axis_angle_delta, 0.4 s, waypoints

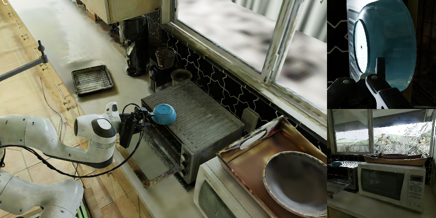R 468 245 265, 93 5 -36, -36 -5 -93, 55. Camera 111 -570 1173, 34 64 -69, 89 -46 0

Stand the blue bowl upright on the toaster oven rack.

position: 3.4 0.6 0.5; rotation: 0.71 -0.66 -0.25 2.2; gripper: 5.5
